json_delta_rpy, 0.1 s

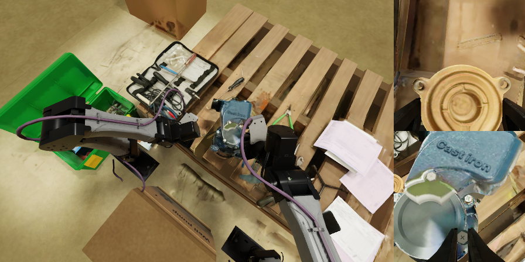R 298 -22 200, 42 56 -72, 80 -60 0, 9. L 215 192 39, 44 5 -90, 8 -100 -2, 69. Camera 56 5 768, 26 20 -95, 61 -79 0

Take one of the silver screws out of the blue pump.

{"right": {"grip": 0.00}, "left": {"position": {"x": -0.5, "y": -0.1, "z": -0.3}, "grip": 0.66}}
